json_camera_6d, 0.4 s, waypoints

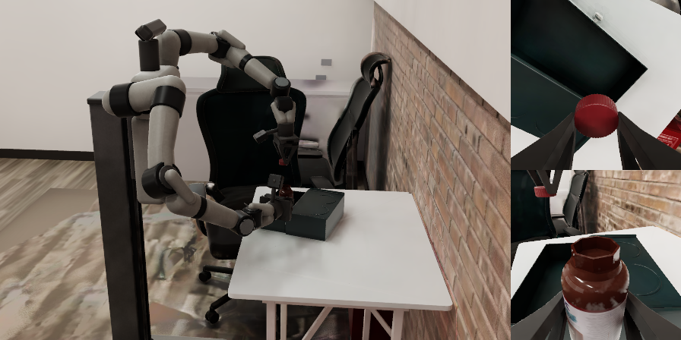R 96 97 1897, 42 -24 87, 91 15 -40, 43. L 103 -37 2069, 0 94 35, -26 -33 91, 33. Camera 881, 0 -94 -34
{"right": {"position": [0.096, 0.097, 1.897], "rotation": [0.032, -0.958, -0.285, 0.905, 0.149, -0.398], "gripper": 0.043}, "left": {"position": [0.103, -0.037, 2.069], "rotation": [-0.965, 0.090, -0.247, -0.263, -0.334, 0.905], "gripper": 0.033}}

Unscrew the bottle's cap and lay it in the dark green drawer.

{"right": {"position": [0.103, 0.101, 1.882], "rotation": [0.034, -0.956, -0.290, 0.855, 0.178, -0.486], "gripper": 0.000}, "left": {"position": [0.107, -0.017, 2.081], "rotation": [-0.991, 0.043, -0.125, -0.132, -0.336, 0.933], "gripper": 0.000}}
